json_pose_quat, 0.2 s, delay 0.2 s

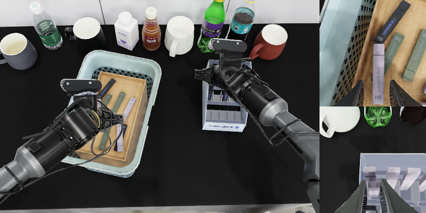R 407 -179 140, 61 2 -79, -7 -99 -9, 13. L 282 135 162, 45 2 -89, 0 -100 -2, 28. Camera -5 4 856, 40 -3 -91, -6 -100 1
{"right": {"position": [0.407, -0.179, 0.140], "rotation": [0.029, -0.945, 0.049, -0.322], "gripper": 0.013}, "left": {"position": [0.282, 0.135, 0.162], "rotation": [0.010, -0.973, 0.001, -0.230], "gripper": 0.028}}

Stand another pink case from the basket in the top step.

{"right": {"gripper": 0.008}, "left": {"position": [0.283, 0.133, 0.160], "rotation": [0.005, -0.972, 0.003, -0.234]}}
